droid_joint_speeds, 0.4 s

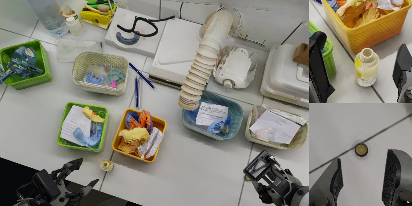R joints -103 -38 91 -132 -42 -25 68, 290 -216 106, 28 39 -88, 84 -54 3, 36. L joints 145 -80 -105 -115 99 -38 37, 186 222 113, 80 -57 -18, -57 -82 1, 55. Camera 210 48 891, 25 7 -97, 26 -97 0

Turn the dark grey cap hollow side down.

[0.20, 0.15, -0.22, 0.12, 0.08, -0.09, -0.01, 0.71, -0.11, 0.15, 0.12, 0.24, 0.06, 0.12, 0.23, 0.56]
